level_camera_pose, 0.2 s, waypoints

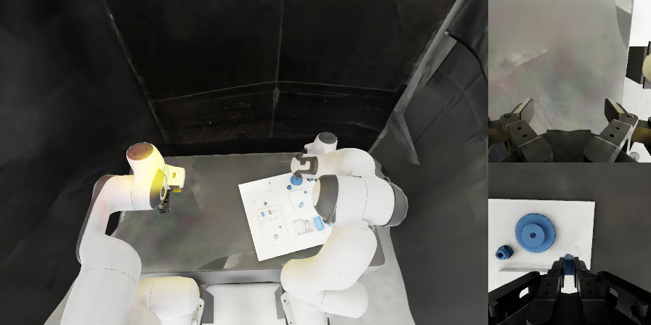R 302 1152 614, 0 100 1, 96 0 27, 11. L -297 911 401, -2 100 1, 3 1 -100, 85. Camera 1222, -2 85 52, 100 2 0
R576788403500600501596500527011 L426728350498600501503501400085

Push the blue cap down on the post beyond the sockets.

R566784394499600499597501525000
